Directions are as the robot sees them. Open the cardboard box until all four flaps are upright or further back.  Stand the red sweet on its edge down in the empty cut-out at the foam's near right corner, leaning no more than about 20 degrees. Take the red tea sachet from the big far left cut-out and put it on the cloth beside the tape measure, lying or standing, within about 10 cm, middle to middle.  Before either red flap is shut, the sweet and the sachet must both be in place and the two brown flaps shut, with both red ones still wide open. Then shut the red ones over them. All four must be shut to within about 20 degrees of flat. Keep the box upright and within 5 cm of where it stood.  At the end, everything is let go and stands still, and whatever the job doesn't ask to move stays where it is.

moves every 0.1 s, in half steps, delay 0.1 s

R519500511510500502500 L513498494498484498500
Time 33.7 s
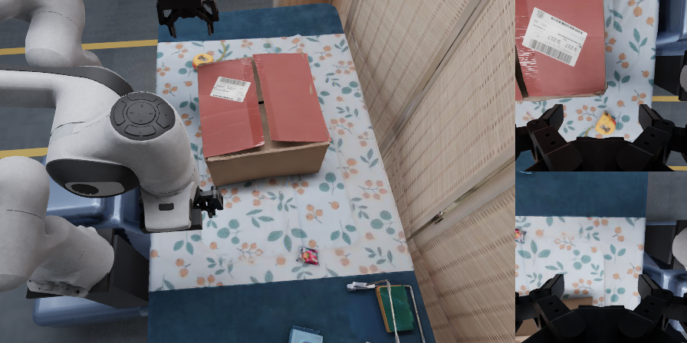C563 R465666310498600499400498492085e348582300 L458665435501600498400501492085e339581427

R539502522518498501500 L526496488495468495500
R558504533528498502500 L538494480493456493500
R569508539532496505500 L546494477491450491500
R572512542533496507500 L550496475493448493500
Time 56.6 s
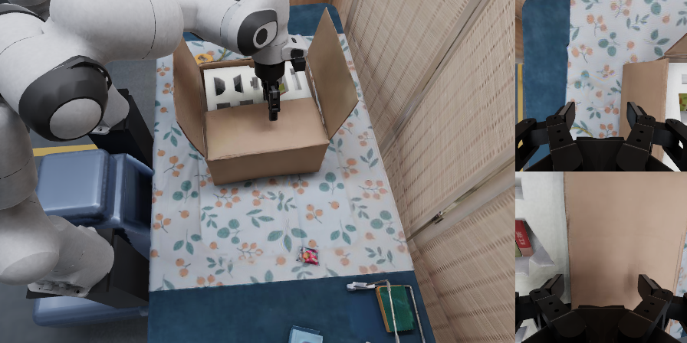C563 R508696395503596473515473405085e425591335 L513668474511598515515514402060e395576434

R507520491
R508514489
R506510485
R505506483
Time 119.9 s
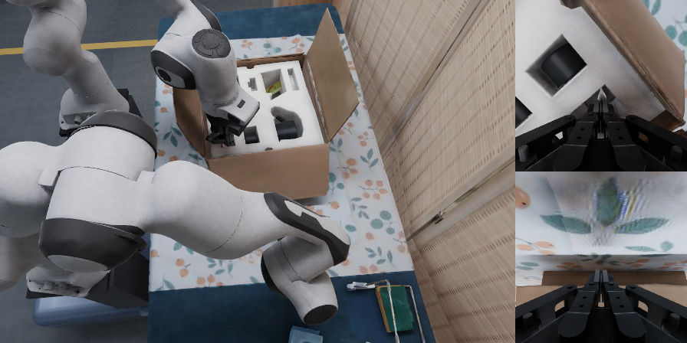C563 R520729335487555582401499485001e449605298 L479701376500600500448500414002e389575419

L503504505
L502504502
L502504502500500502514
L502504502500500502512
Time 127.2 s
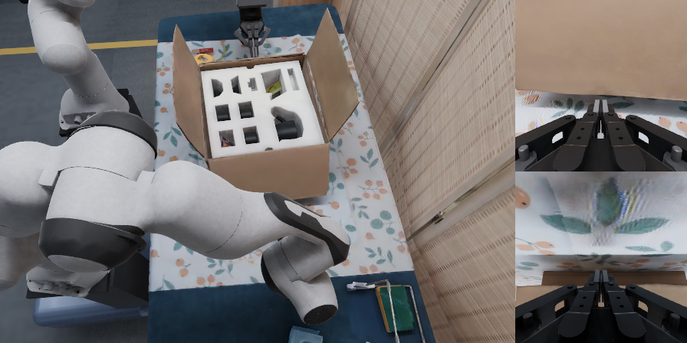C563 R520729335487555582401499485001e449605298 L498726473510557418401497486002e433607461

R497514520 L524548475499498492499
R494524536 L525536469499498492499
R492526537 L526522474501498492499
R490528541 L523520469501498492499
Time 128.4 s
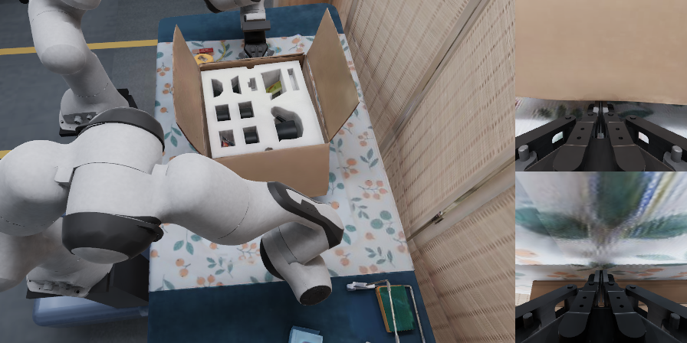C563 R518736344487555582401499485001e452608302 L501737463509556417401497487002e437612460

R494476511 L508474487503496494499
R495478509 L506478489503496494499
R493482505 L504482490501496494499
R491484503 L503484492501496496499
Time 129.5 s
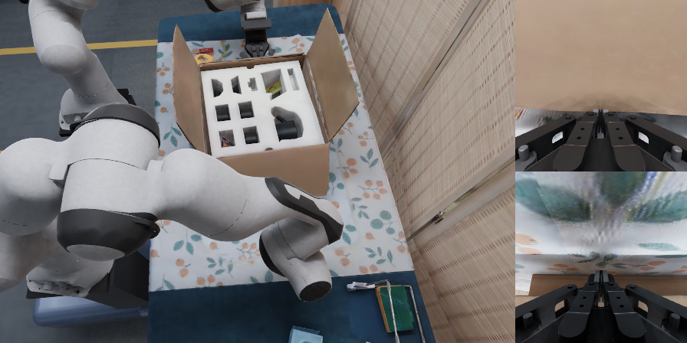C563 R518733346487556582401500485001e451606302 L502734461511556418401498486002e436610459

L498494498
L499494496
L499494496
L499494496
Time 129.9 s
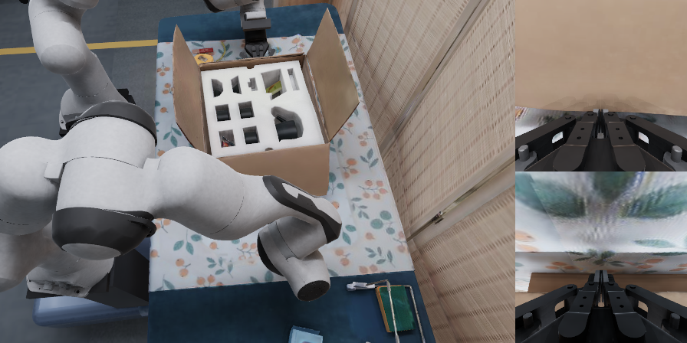C563 R518733346488556582401500485001e450605302 L502734461511556418401499485002e436609458

L499494496
L499494496
L499494496
L499494496
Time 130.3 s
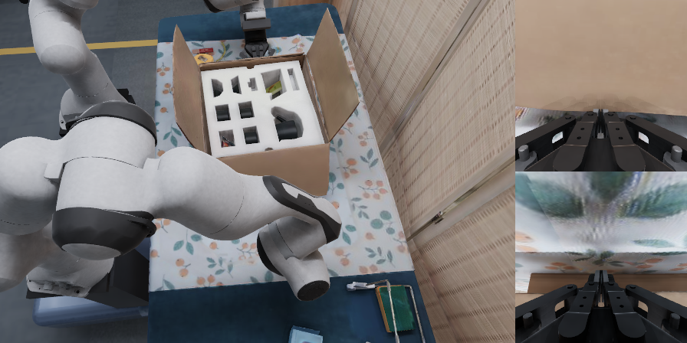C563 R518733346488556582401499485001e450605302 L502734461512557418401499485002e436609458

L499494496
L501494496
L500494498
L502494498
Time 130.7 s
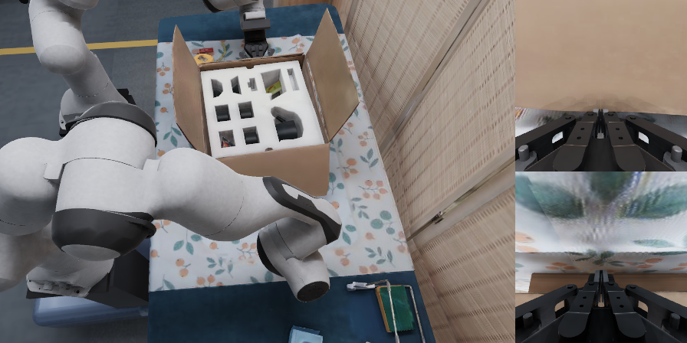C563 R518733346488556582401499486001e450605302 L502734461512557419401499485002e435608458

L502496498
R501496504 L502496498
R501492508 L502496498
R501492508 L502496498
R501492506 L502494498
R501492506 L504494499
R501492506 L504494499
R501492506 L504494499
R501492506 L504494499
R501492506 L504494499
R501492506 L504494499
R503486494 L503488509
R504480484 L499480520
R506460462 L496464542
R507444444 L491448561
R507424430 L488418579
R505408426 L484396593
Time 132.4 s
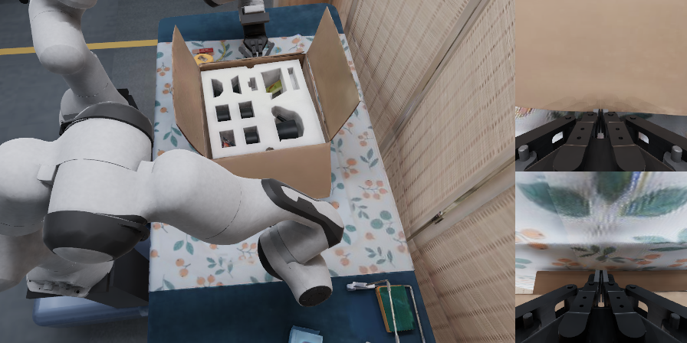C563 R520728340489556582401500487001e447602300 L501728468514557419401502484002e433606459

R503386430500496500499 L483372586
R500368437498496502499 L484360574499502506499
R496356459490494500499 L487352543505504507499
R492350474484496500499 L491352519513504510499
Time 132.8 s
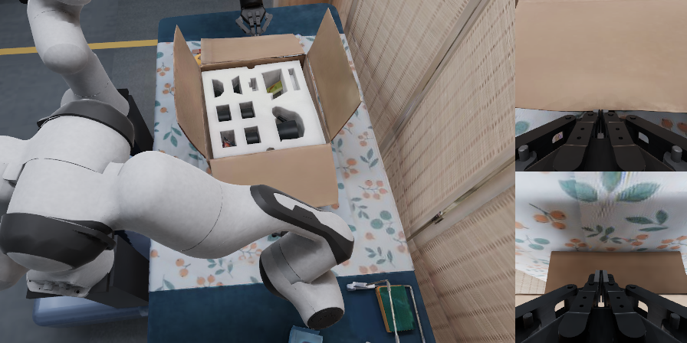C563 R522710330490557582401500487001e440595297 L500707480516557419401504484002e426599459

R486352500478496499499 L493360495520504513499
R478360513474496500499 L493368483526502514499
R469380530474496500499 L491388468526500514499
R466396539474498500499 L488404460526498512499
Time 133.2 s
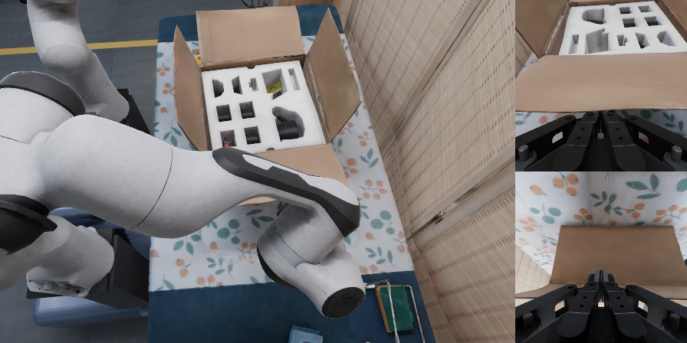C563 R523685333490564576401501486001e427585300 L502682476512563424401503487002e416589453

R464412547480498501499 L490420450521496511499
R468422552486500500499 L492432446517494511499
R473446557490500500499 L497454443513494508499
R474464561492500501499 L501472441513494508499
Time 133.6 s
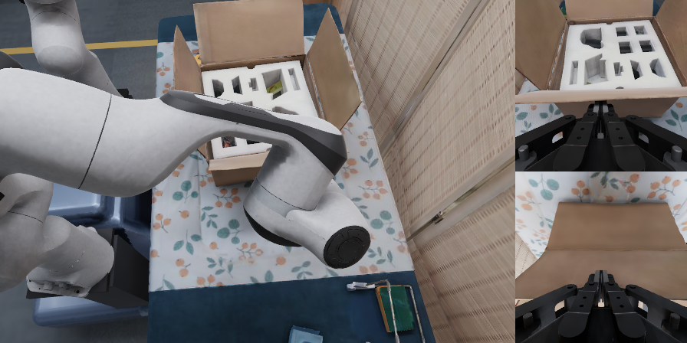C563 R520668344489568572401500485001e416579303 L502666465511567426401502487002e406581445

R478480561494500501499 L503484440511494508499
R481494568494500501499 L506498434511494508499
R485502573 L508506432511494508499
R486506577 L513512431511494506499
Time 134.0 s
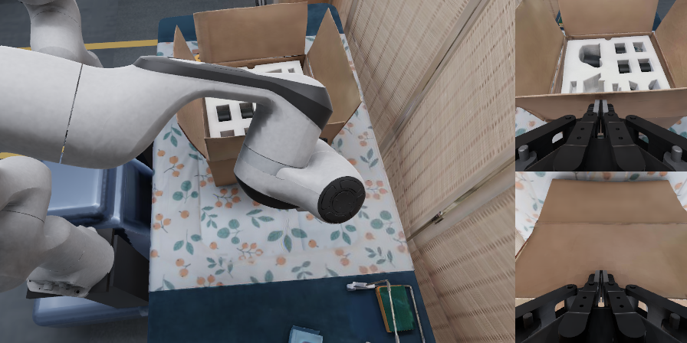C563 R517663355488569571401499484001e412578306 L503660453510567427401502488002e400578441

R489510555 L511516455509494505499
R491520555 L513526453509492505499
R493530558 L516536452508492503499
R492538568 L519544440508490503499
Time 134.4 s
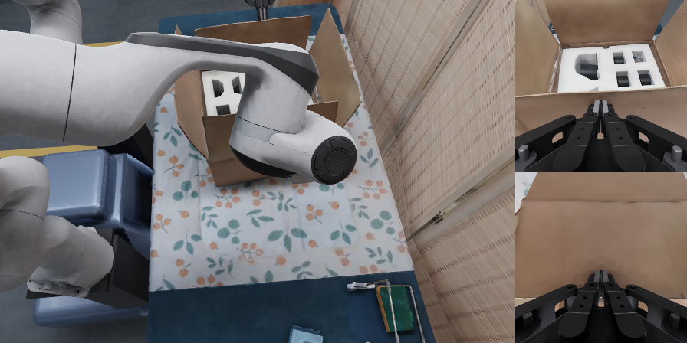C563 R514662368487570570401499483001e411577308 L504660440508569428401501489002e396576438

R493536558 L520540450506490503499
R495550558 L520552452506490503499
R500564555 L521562455506490503499
R503578557 L521572453506490503499
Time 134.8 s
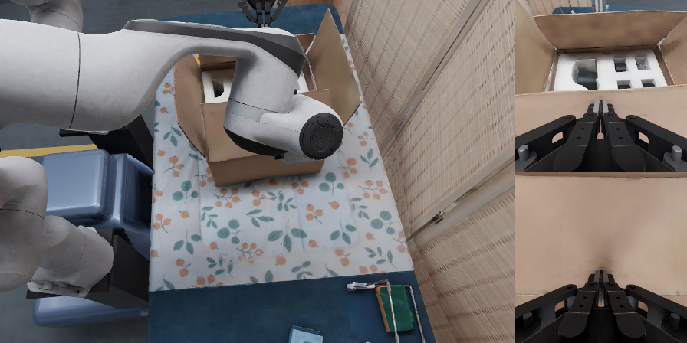C563 R512665379488570570401499484001e411578310 L505665429509569428401501489002e395576436

R505572543 L519564467506492503499
R506582539 L520576473506492503499
R509590534 L523586479506492501499
R510588526 L524588488506492501499
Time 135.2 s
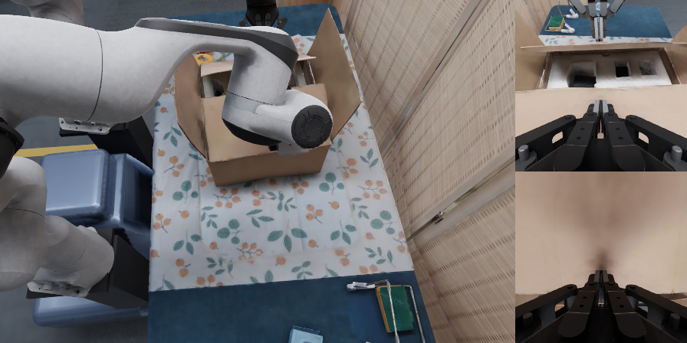C563 R510673387488570570401498485001e414579313 L505671421509569428401500488002e396576434

R509594520 L524594492506494501499
R510596514 L525598498506496501499
R511590506501500494499 L525592506506496499499
R512584500501498494499 L524586512506496499499
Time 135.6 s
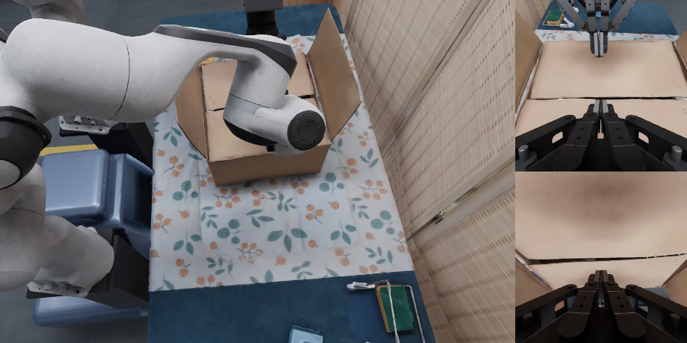C563 R510684392488570570401497486001e419581315 L505682416509569428401499487002e400577434

R517536456499500494499 L512542554506498499499
R521490414499502494499 L499498597506500499499
R525466389499502494499 L488474618506500499499
R521456378499500494499 L476464626506502501499
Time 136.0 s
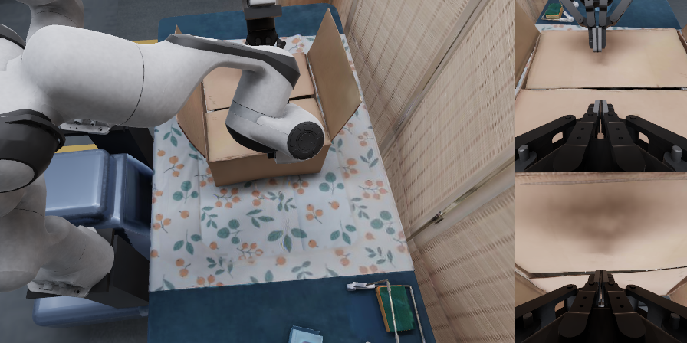C563 R513685387490570571401497489001e420582314 L505684422510569428401500486002e401578435

R513460379 L469464619506504501499
R503478405 L478478592506504501499
R506486412496496497499 L471486583506504503499
R511492413 L465490584506504503499
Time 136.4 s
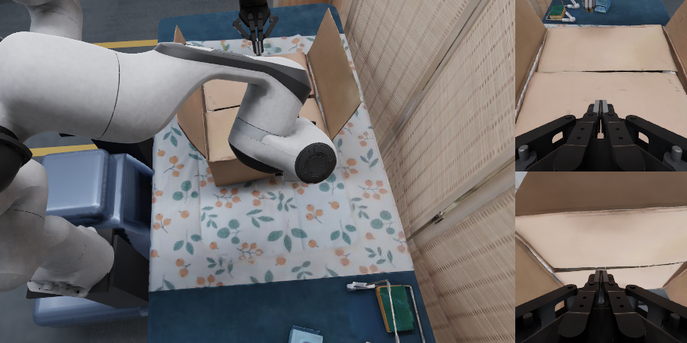C563 R516677373492570571400498491001e416579310 L500677435511569428401501486002e396576437

R519490404498496498499 L456488590505506505499
R519494416 L463492581506504503499
R535492418 L455492582508504503499
R547492420496496497499 L447492581508504503499
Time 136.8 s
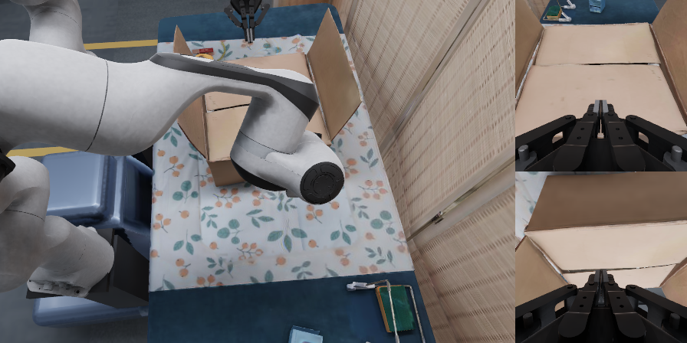C563 R519674363493569572400498492001e415579308 L493674443510569428401501488002e393576438

R560490416496496497499 L435492583507504505499
R553498429496494497499 L445496570506504503499
R566506437498496500499 L435500567506502503499
R579512445 L424502561506502503499
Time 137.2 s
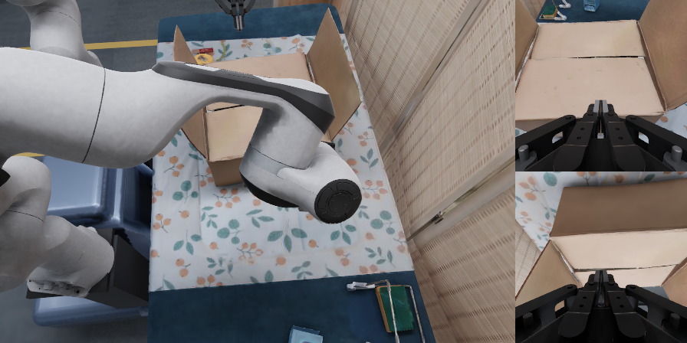C563 R524669355495570572400500493001e417579306 L487671450509569428401501489002e389575439

R595516448 L412502561507504505499
R582520454495496503499 L427504553505502505499
R588524465495496503499 L422502547506502503499
R594524478495498503499 L415504541506502503499
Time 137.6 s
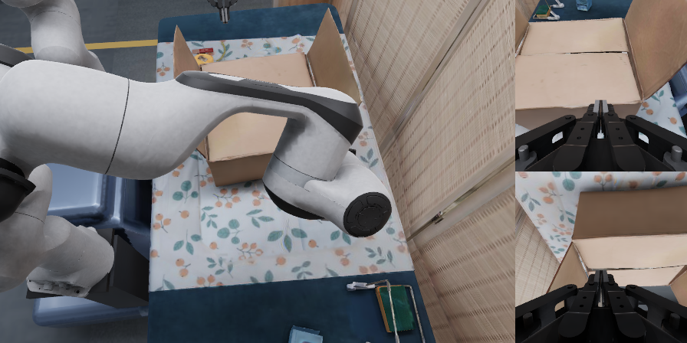C563 R534667350496569572400501494001e424583305 L476669455508569428400501491002e383574438

R605522486495498503499 L403506540508504503499
R587524485495498503499 L420506536508502503499
R587528499493498505499 L415506525508502503499
R589532512493498505499 L410506516508502503499
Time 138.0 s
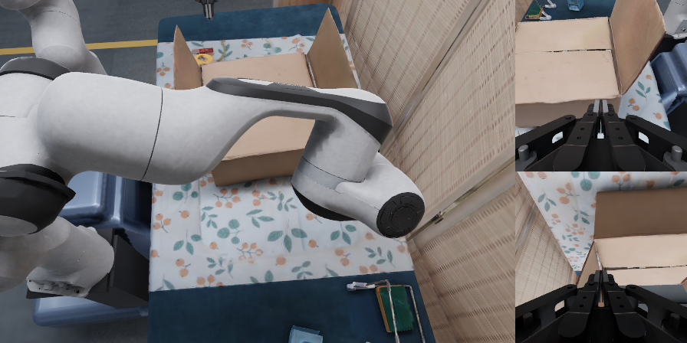C563 R546666351497569573400501495001e433588305 L465668457507569428400501492002e376573437

R595532525493498503499 L399508511507502505499
R580532522493496503499 L417508513506500503499
R569536537493496503499 L419508502506500503499
R561536550493498503499 L416510491508500503499
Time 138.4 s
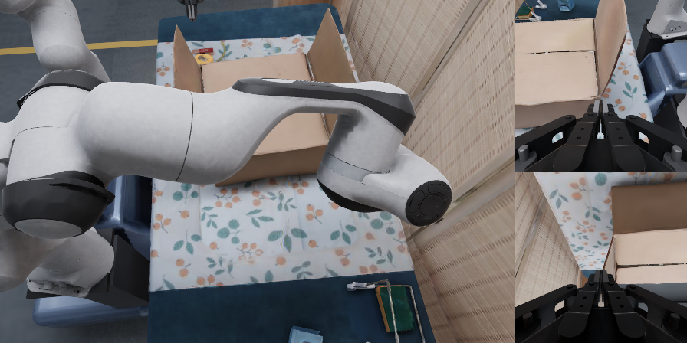C563 R557666356498568573400500496001e441596307 L453668455505568427400501494002e365574433

R558536560493498503499 L414510483508502503499
R549534550492498501499 L427510489508500503499
R538534526492498499499 L442508485508498503499
R532536501492500499499 L456508483508498503499
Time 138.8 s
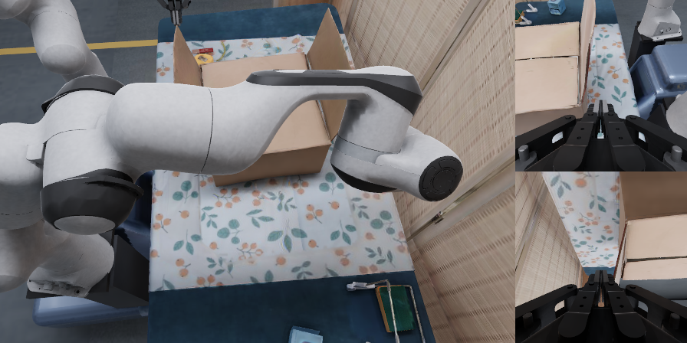C563 R561666366496568573400499496001e446600309 L444668450504568427400502496002e356575429

R526534486492500499499 L464508484509498505499
R523534481492500499499 L472508488509496507499
R521534481492500499499 L477508494511496508499
R519534481492500499499 L479508503511496508499
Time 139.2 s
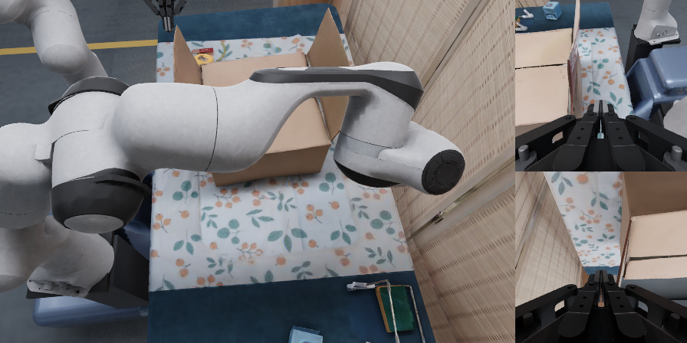C563 R562666367496568573400499496001e447602310 L439668443504567426400503497002e348577426

R519534481492500499499 L483510507511496508499
R519534481492500499499 L484510510511494508499
R519534481492500499499 L486510512511494508499
R519534481492500499499 L486510512511494508499
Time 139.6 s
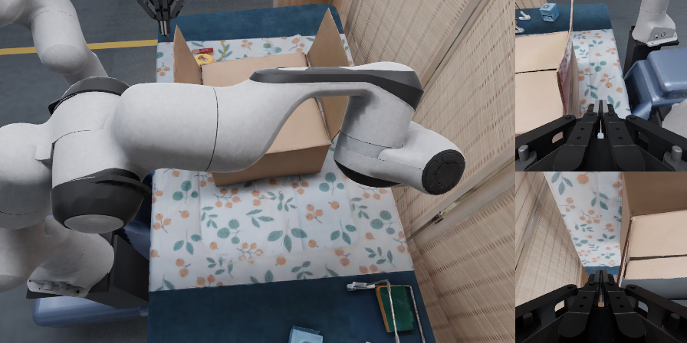C563 R562666367496568573400499496001e447602310 L437668440504567426400503498002e345579424

R519534481492500499499 L489510517511494508499
R517530482492500499499 L492510523511494508499
R514522488 L494510527511494508499
R509510495 L495510530511494508499
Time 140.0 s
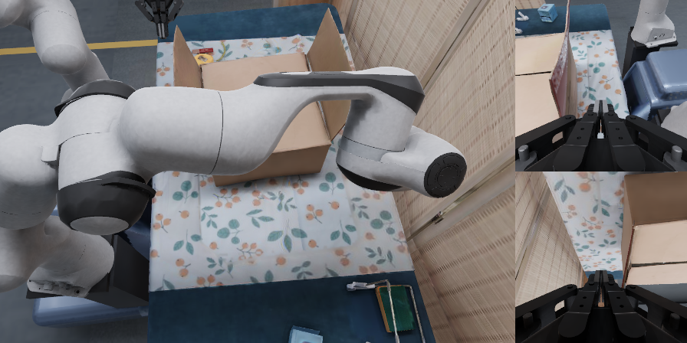C563 R564670365496570571400499496001e448603310 L436668438504567426400504498002e343580423

R504502499 L497510532511494508499
L497510532511494508499
L497510532511494508499
L497510532511494508499
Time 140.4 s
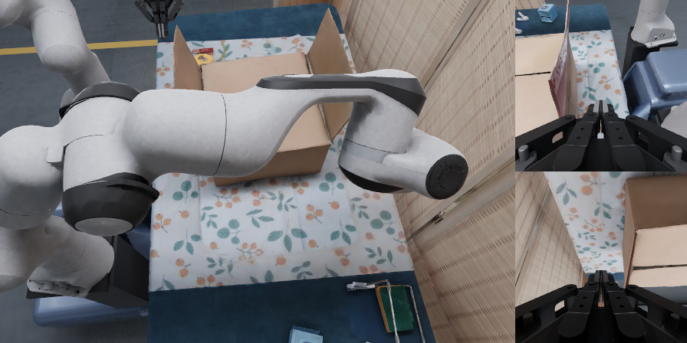C563 R565670365497570571400499496001e449604310 L436668438504567426400504498002e343580422

L497510532511494508499
L500508528509494507499
L503504523507496505499
L506502515
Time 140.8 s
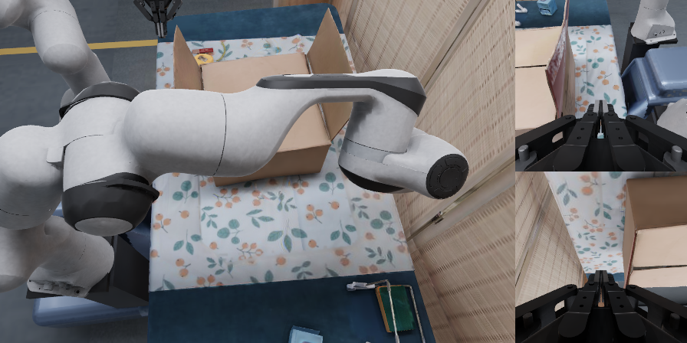C563 R565671365497570571400499496001e449604310 L435669440503570428400501496002e343580422

L506500511
L508500511
L508500511
L508500511
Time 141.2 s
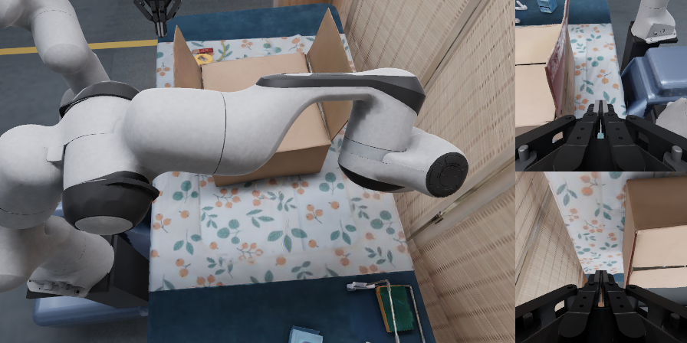C563 R565671365497571571400499496001e449604310 L435669441503570429400500496002e343580421

L506500511
L506500511
L507500509
L507500507
L505500507
L505502505
L503502505
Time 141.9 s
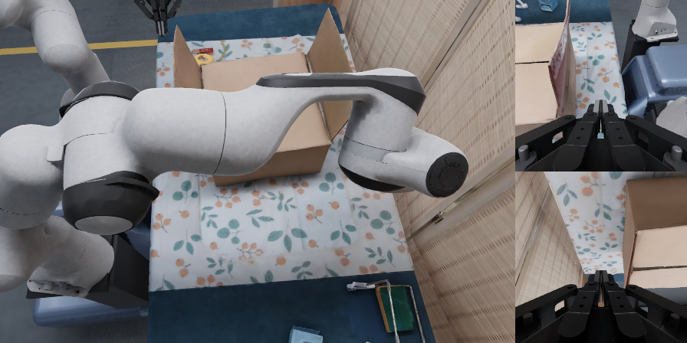C563 R565671365497571571400499496001e449604310 L436669442503571430400500496002e344579421

L504502503
hold
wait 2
R497498530 L508502473
R497498560 L515502444
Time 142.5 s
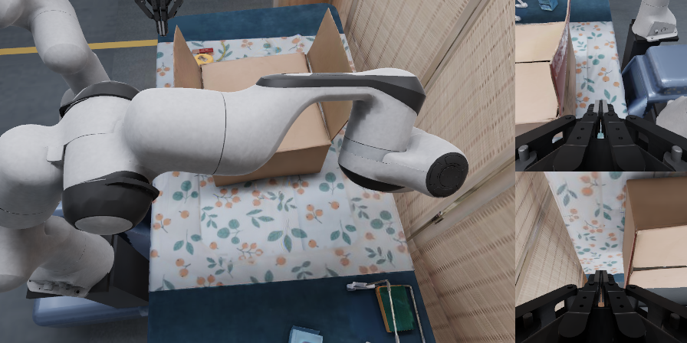C563 R565671365497571571400499496001e449604311 L436669442503571430400500496002e344579421

R497498558 L515500442
R488496567 L521496428
R480492566 L526492421497496495499
R455484544502496498499 L550482437497492495499
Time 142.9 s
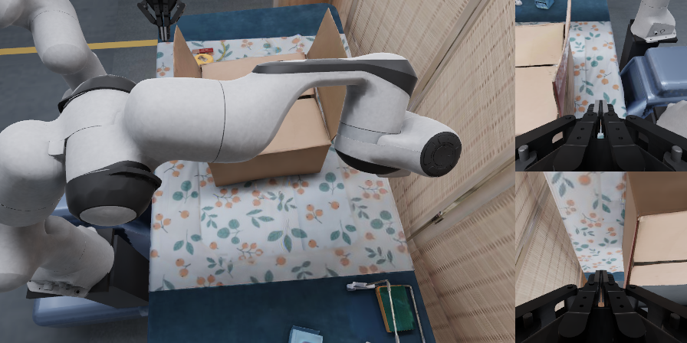C563 R563670375496571570400499496001e448603313 L439669435500572431400498497002e344579421

R430476522 L570474456497490495499
R407472500502494500499 L585470477497488495499
R418478491 L567474488495492495499
R408488492502490498499 L576484494494490497499
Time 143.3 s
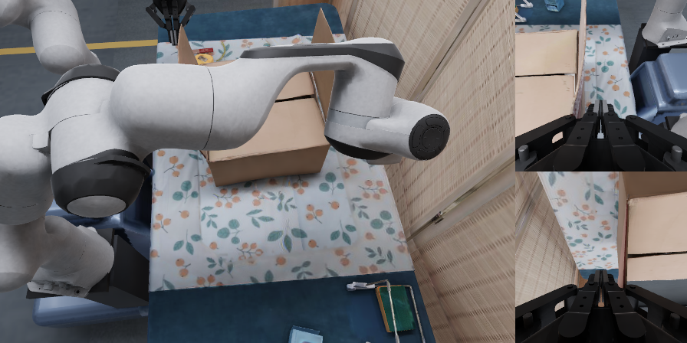C563 R556666378494571570400498494001e443599314 L448666431505573432400500493002e345579422

R398500494503484496499 L588494493494488499499
R385508496503480496499 L602498494494484499499
R407510498505484497499 L580500492494488501499
R405518499504490499499 L581510488494494501499
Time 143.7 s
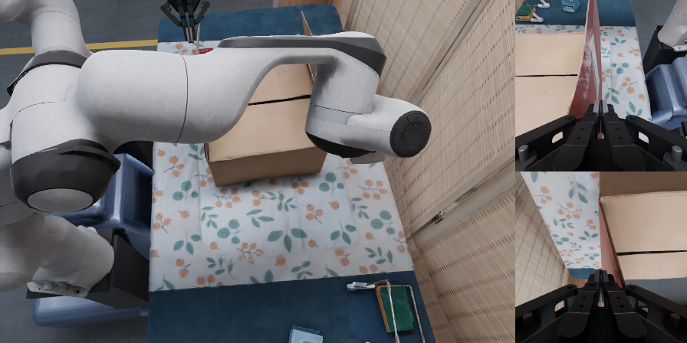C563 R545666377490572569401498488001e436592313 L459666431510573432401501486002e352576425

R403526501505494497499 L585520487494496501499
R394536504505496497499 L596528484494498499499
R410528506505498497499 L581524486
R412538507507498495499 L579536488
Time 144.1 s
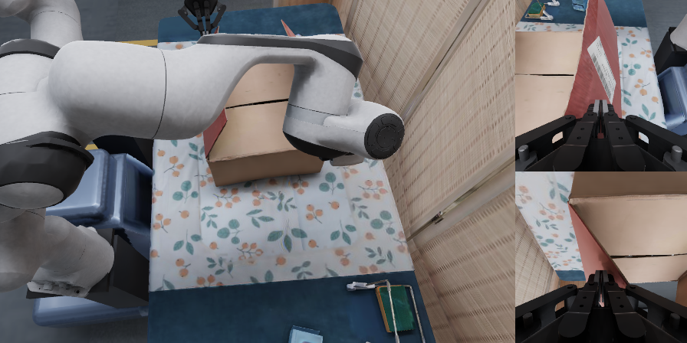C563 R535669377488572568401497486001e430587313 L468668431510573432401500485002e361574428

R414546507507498495499 L578548490
R412560507507500495499 L582558491494500497499
R426552507505500495499 L568550492494500497499
R435558504505500495499 L559556495
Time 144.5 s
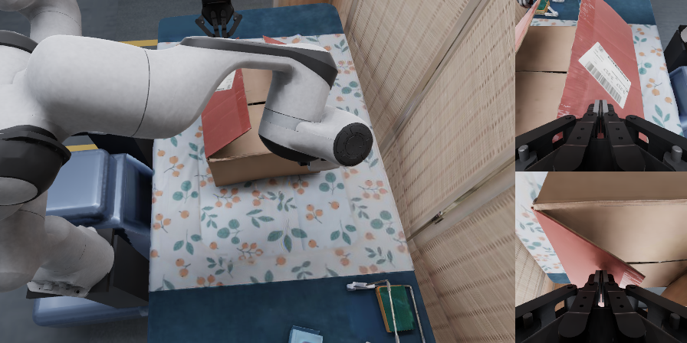C563 R525676378487572569401497485001e425584312 L478675430510572432401499484002e373573432

R443562501505500495499 L555562498495502495499
R453560501505500495499 L546560501497500495499
R462556500505500495499 L538556500
R473508490505500495514 L527508510497500495514
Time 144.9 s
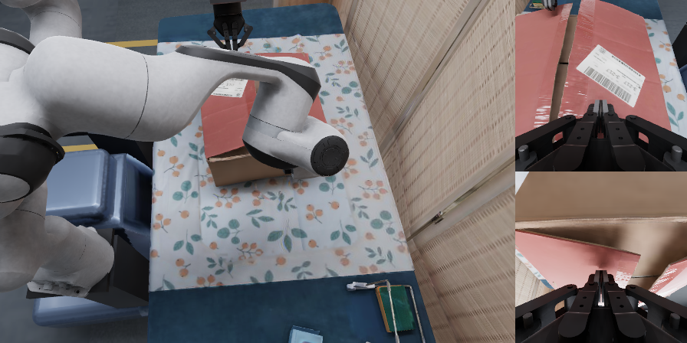C563 R518685378488572568401497486001e423583312 L484684430509572431401498485002e384574434

R485464481507498495514 L517460521497500495513
R488438462505498495540 L510422540497500493540
R491418442505498497538 L497402556495500495538
R491410426504498499540 L485394569496500497540
